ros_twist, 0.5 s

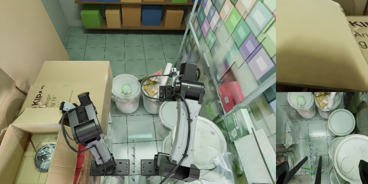R 273 -173 445, 47 0 -88, 0 -100 0, 98. L 262 421 216, -10 95 -30, 100 10 -1, 25. Camera -94 1 1041, 54 -2 -84, -1 -100 2

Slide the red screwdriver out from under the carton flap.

right_twist: {linear: {x: 0.000, y: 0.000, z: 0.000}, angular: {x: 0.00, y: 0.00, z: 0.00}}
right_gripper: {position: 0.098}
left_twist: {linear: {x: 0.066, y: -0.057, z: 0.005}, angular: {x: 0.00, y: 0.00, z: -0.05}}
left_gripper: {position: 0.015}
